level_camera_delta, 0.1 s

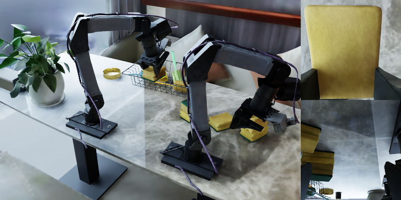R 317 617 867, -17 98 13, -61 0 -79, 87. L 5 572 1172, 23 91 35, 81 2 -59, 54. Camera 757, 0 52 85, 100 0 0

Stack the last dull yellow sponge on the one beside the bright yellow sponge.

R497504484502498503501 L542492481502509496490
